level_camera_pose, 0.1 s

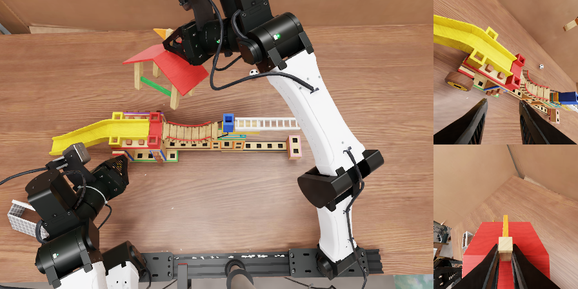R -93 498 391, -83 49 26, 49 43 76, 11. L -227 657 192, 20 57 80, 77 -59 23, 37. Camera 872, -1 94 34, 100 1 0
R477624348417549526549543576011 L443664298520557580577441523037

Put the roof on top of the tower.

R459630336413548512519509598000 L444666296525555580573435522037
